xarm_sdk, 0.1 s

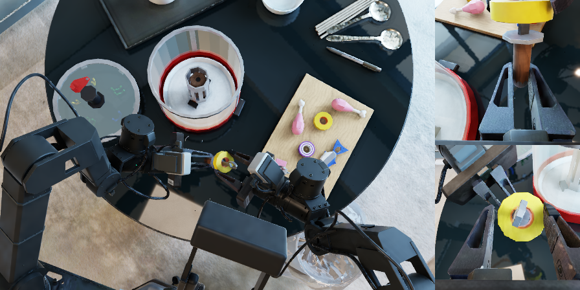R 336 36 147, 19 94 -27, 95 -24 -18, 44. L 332 76 100, 34 -85 -39, -94 -28 -21, 15. Camera 239 19 960, 15 6 -99, 34 -94 0
right.set_servo_cartesian([335.6, 35.5, 146.7, -145.9, -70.8, 43.0])
right.set_gripper_position(370)
left.set_servo_cartesian([331.6, 75.9, 99.8, -152.0, -63.6, -98.8])
left.set_gripper_position(124)

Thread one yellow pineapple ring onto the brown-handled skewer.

right.set_servo_cartesian([333.7, 38.4, 148.4, -144.0, -70.8, 41.3])
right.set_gripper_position(472)
left.set_servo_cartesian([333.2, 76.4, 102.7, -150.4, -63.4, -100.1])
left.set_gripper_position(0)
